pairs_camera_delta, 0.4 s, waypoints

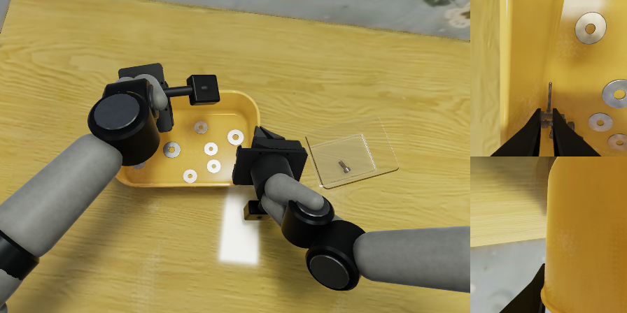R 39 -38 631, -13 -63 77, -98 -3 -19, 3. L -135 -78 658, -2 7 100, 16 98 -7, 10. Camera 656, 6 -28 -96

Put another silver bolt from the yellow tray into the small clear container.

R: position x=+1 y=+1 z=+1 rotation rx=-0.3 ry=+0.3 rz=+0.0 grip=-3 | L: position x=+0 y=+0 z=+5 rotation rx=+0.3 ry=-0.1 rz=+0.3 grip=-1
